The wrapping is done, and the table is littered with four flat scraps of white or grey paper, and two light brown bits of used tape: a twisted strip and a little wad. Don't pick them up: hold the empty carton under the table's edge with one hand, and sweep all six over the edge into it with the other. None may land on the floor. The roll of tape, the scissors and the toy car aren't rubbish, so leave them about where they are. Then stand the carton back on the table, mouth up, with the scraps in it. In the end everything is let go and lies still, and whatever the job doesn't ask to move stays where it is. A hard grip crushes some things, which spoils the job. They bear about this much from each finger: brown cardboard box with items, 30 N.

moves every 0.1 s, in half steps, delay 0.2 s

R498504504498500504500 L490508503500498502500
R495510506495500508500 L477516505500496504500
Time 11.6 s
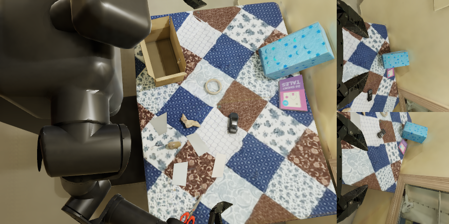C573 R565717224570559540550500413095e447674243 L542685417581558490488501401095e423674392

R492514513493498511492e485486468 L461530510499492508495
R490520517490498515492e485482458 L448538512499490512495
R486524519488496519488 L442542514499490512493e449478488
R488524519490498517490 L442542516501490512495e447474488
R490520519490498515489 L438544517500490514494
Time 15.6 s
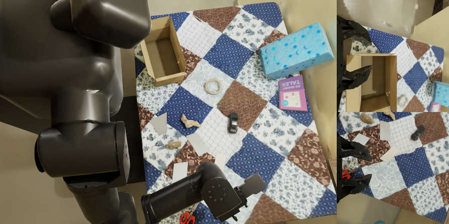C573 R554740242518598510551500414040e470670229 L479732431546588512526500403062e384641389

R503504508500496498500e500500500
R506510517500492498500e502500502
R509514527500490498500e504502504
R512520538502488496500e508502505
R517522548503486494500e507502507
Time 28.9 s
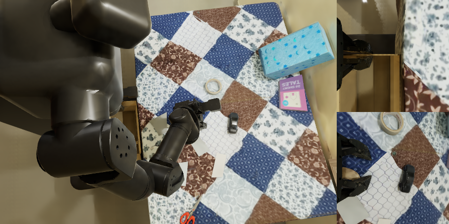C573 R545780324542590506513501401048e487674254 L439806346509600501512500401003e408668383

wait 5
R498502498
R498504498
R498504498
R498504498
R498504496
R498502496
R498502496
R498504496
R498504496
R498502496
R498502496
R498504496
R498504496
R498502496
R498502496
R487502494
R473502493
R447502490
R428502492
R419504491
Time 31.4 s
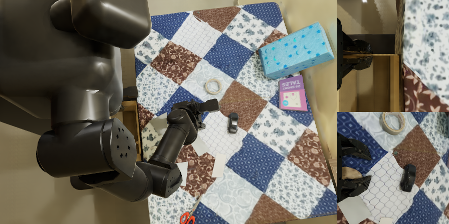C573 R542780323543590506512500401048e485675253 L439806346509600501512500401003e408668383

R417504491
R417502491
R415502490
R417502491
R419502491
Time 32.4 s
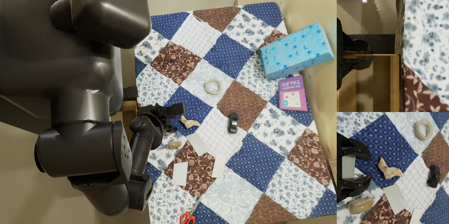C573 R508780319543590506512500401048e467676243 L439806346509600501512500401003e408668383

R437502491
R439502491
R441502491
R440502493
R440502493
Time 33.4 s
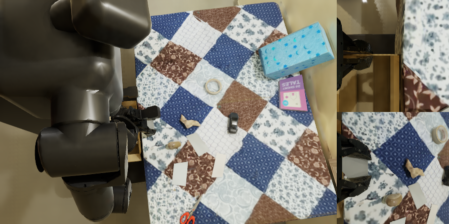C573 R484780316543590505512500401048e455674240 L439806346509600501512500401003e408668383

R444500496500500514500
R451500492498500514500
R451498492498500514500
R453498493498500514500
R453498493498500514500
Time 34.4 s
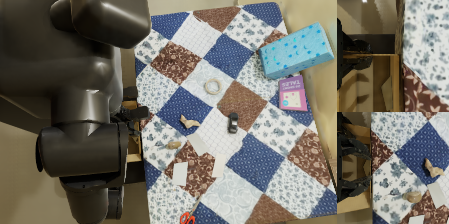C573 R466775313528596502512499401048e451672236 L439806346509600501512500401003e408668383

R504482502
R496498498
R496498500
hold
hold
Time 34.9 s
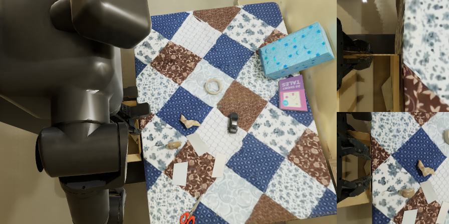C573 R467767313528596503513499401048e452671232 L439806346509600501512500401003e408668383

hold
R514500498 L501500490
R529500495 L502500478
R553500490500498496500 L504500468
R570500488501498494500 L504500464
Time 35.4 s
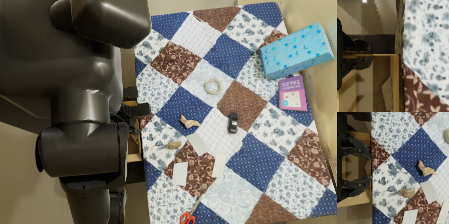C573 R468767313527596503512500401048e454671232 L439806346509600502512501401003e408668383

R578500487501498494500 L502500466e518510498
R580500487501498494500 L500500468e520512502
R580500487501498494500 L498500468
R580500487501498494500 L495500469
R580498487501496494500 L496500465
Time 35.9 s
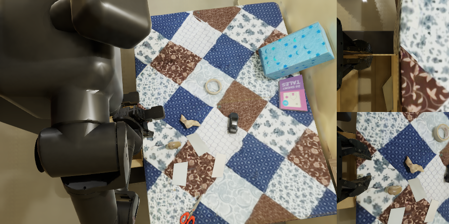C573 R484767310530595504514500401048e461670229 L441806339510599502512501401003e411670381

R580498485501496494500 L496500467
R580498485 L494500467e519510494
R580500485501498494500 L494500467e520512498
R580500485501498494500 L492502481
R576502482499498494500 L491502493
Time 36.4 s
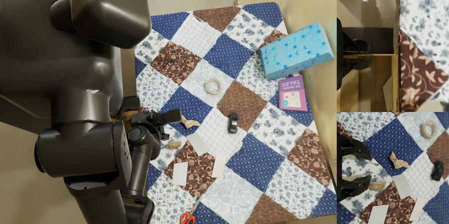C573 R502767308533594506517501401048e470668227 L443806332510599502513501401003e413672378

R578500485499498494500 L491502495
R578500485 L489500495
R580500483501498494500 L488500497e511506513
R582498483501498494500 L490500497e514506516
R576500482499498494500 L492502503
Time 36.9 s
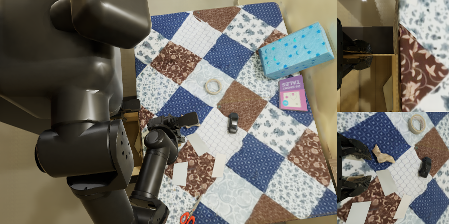C573 R519767305536593508519501402048e477667226 L443806330510599501513500401003e415672378

R580498485501498494500 L490502503
R578502485 L490502503
R578506483498498496500 L492500501
R578514487 L494500501
R573520492500498496500 Le515506514
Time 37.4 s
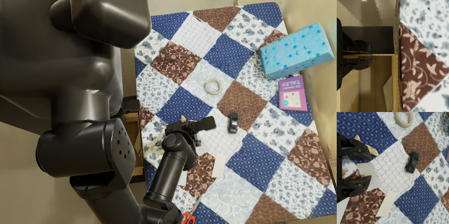C573 R537768301539592509522500402048e485665227 L442806330510600501512500401003e417673379

R569528492e521508529 Le517506514
R566536489 L504502502
R539538496
R516536502
R498528504
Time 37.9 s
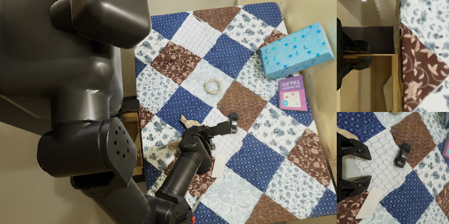C573 R553775298541591510523500403048e491666232 L442806330510600501511500401003e418674381

R490522503
R480512498 Le513504511
R468508496 Le513506511
R449504490
R434504482
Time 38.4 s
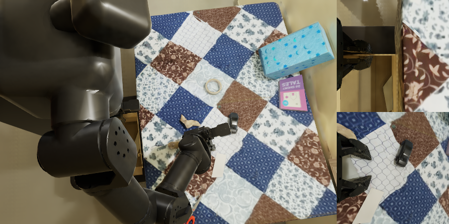C573 R552780298541591510522500403048e490667235 L442806330509600501512500401003e419674382

R422506481
R420506481
R421506483500506502500
R420506481500510502500
R417506485500512502500 Le513504510
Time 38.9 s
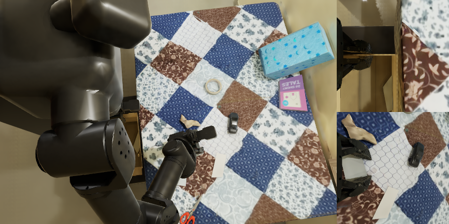C573 R538780295542590509521500402048e482667228 L442806330509600501512500401003e420675382

R419504487500512502500 Le513504510
R420504491500510502500
R422504491500510502500
R426504492500510502500
R430504494500510502500 L496498498
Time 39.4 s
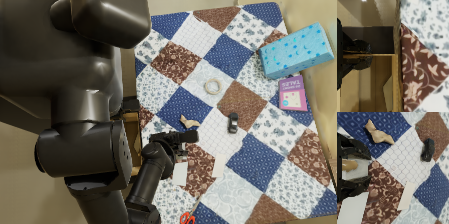C573 R521780291543590504511500401048e471667225 L442806331510600502512500401003e422675383

R434504497500508502500
R436504501500508502500
R437504503502508502500
R439504503502508502500 Le511504507
R441502501500508502500 Le511504507
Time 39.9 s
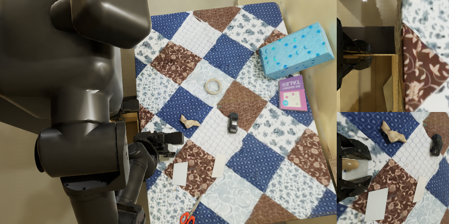C573 R507780290543590501502500400048e463667224 L441806330509600501512500401003e422675383

R443502504500508502500
R445504506500506502500
R445504504500506502500
R447502506500508502500
R447502506500508502500
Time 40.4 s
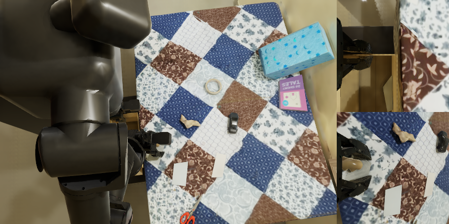C573 R495780290543590498495500400048e455668225 L442806330510600501512500401003e423675384

R449502506502506504500
R449502504501506508500
R451502505501506510500
R451502509503506512500
R451500509502506514500 Le511504507
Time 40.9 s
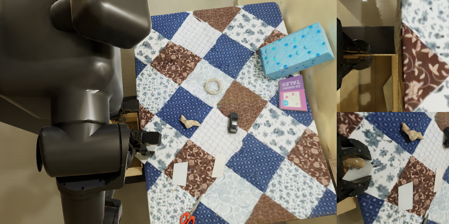C573 R484780290540592495489500401048e450668227 L442806330509600501512500401003e423676384

R453500509502506514500 Le511504507
R457500509503506512500
R459500507501506512500
R473480507501504508500
R485464506
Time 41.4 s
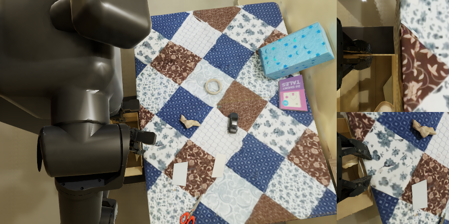C573 R473780292529595495483500401048e447667226 L442806331510600502512500401003e424676385

R494474501
R498478500
R502474498
R504474500
R502480498
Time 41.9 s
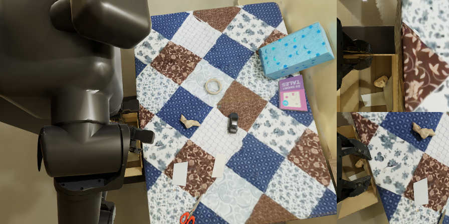C573 R471774293527596495482500402048e447665224 L442806330509600501512500401003e424676385

R502484500
R502486500
R502488500 Le511502505
R502488498 Le511504505
R502488498
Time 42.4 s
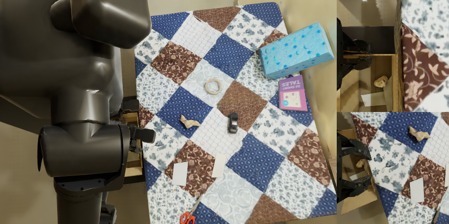C573 R472769293527596495482500402048e447664222 L442806330509600501512500401003e425676385

R502490498
R500494500
hold
hold
hold
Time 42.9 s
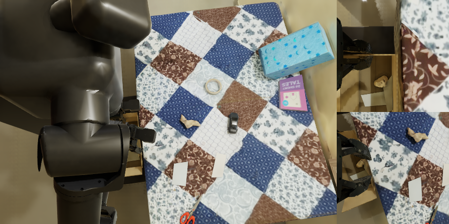C573 R473767292527596495482500402048e448663221 L442806330509600501512500401003e426676386

hold
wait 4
R513500491500502498500
R524500483498506498500
R542502466498510496500
R557500460498512496500
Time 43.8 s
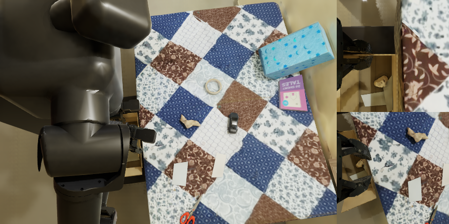C573 R473767291527596495482500402048e448663220 L442806330509600501512500401003e426676386

R564500453497514494500
R567498455499516494500
R563500455499514494500
R568500453499514494500
R563500455499514494500
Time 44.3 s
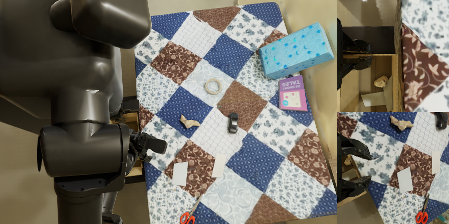C573 R486767282529595490471499404048e451661217 L442806330509600501512500401003e426676386

R566500453497514494500
R564500453497514494500
R566500453497514494500
R564500451499514494500
R566500451499514494500
